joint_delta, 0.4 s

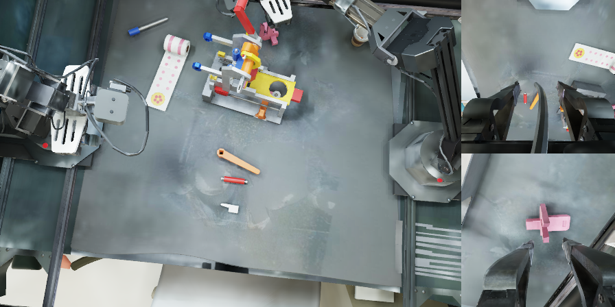R joints -37 43 -40 2 88 -59, 319 -39 82, -5 -3 -100, 92 39 -5, 31. L joints -16 -40 31 4 86 -18, -37 284 245, 1 -23 -97, 100 1 0, 48. Camera -196 22 919, 19 1 -98, 9 -100 1

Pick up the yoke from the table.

R504503508502486499501 L500500500500500500501
